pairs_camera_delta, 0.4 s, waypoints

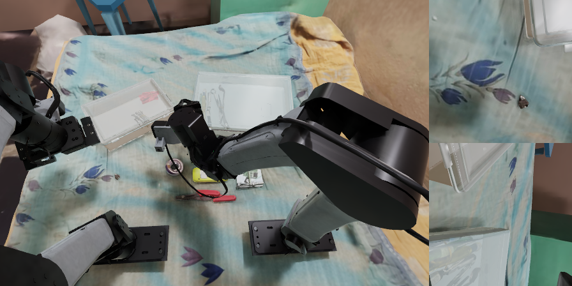R -82 -85 581, -30 -59 76, -10 -77 -63, 73. L -340 13 483, -17 27 95, 88 -40 27, 98. Camera 603, 1 -49 -87

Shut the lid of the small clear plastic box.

R: position x=+56 y=+11 z=-27 rotation rx=+0.0 ry=+3.6 rz=+6.2 grip=+10 | L: position x=+0 y=-12 z=-5 rotation rx=+2.5 ry=+0.2 rz=+1.1 grip=+1
